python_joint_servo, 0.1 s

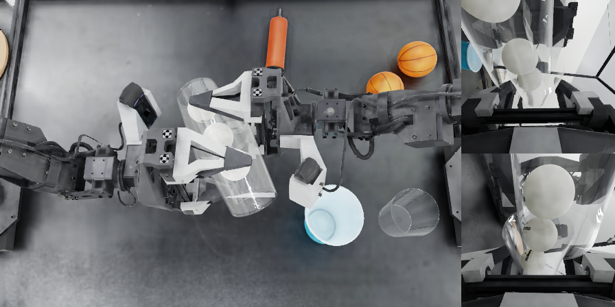R joints -10 4 40 -12 -38 -70, 62 40 232, 4 99 -10, 21 9 97, 67. L joints -5 -2 47 -3 -51 -98, -25 -11 273, -3 -99 10, 18 9 98, 67. Camera -156 -1 809, 28 1 -96, -1 -100 -1
right.servo_j([-0.179, 0.063, 0.698, -0.203, -0.670, -1.228])
right.gripper.move(0.067)
left.servo_j([-0.084, -0.032, 0.816, -0.056, -0.886, -1.709])
left.gripper.move(0.067)

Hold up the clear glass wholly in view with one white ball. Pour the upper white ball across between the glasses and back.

right.gripper.move(0.066)
left.servo_j([-0.100, -0.041, 0.818, -0.073, -0.810, -1.587])
left.gripper.move(0.064)
